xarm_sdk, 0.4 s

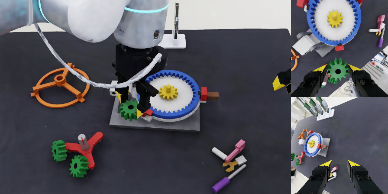R 589 -322 169, 21 41 -89, 8 -91 -40, 39. L 570 49 152, -11 13 -99, -76 -65 0, 53. Camera 128 17 686, 66 0 -75, -4 -100 -3
right.set_servo_cartesian([589.2, -322.5, 169.3, -155.6, -12.8, -0.7])
right.set_gripper_position(394)
left.set_servo_cartesian([570.2, 48.7, 152.3, 179.8, 9.7, -49.6])
left.set_gripper_position(536)

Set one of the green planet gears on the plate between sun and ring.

right.set_servo_cartesian([589.2, -322.7, 169.1, -155.5, -12.8, -0.7])
right.set_gripper_position(402)
left.set_servo_cartesian([598.3, 6.4, 167.6, 180.0, 9.7, -41.5])
left.set_gripper_position(124)
